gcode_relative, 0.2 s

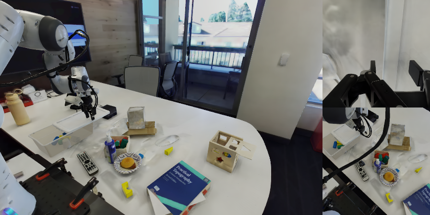R 562 363 144, 1 0 -100, 4 100 0, 54. Camera -12 -520 669, 78 44 -43, 49 -87 0

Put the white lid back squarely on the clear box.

G91 G1 X-0.5 Y-0.1 Z-5.9 A0.0 B0.0 C0.0 S54.3
